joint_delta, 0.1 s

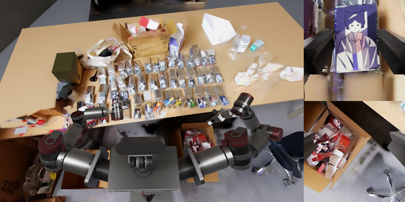R joints 136 -27 -87 -122 84 129 12, 321 -458 145, 31 3 -95, 62 -76 18, 83. L joints 28 80 -14 -83 -31 89 -89, 525 205 32, 52 5 -85, 9 -100 0, 51. Camera -142 -46 1216, 50 1 -87, -1 -100 -2

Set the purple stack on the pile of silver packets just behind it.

L506501504505506492498512
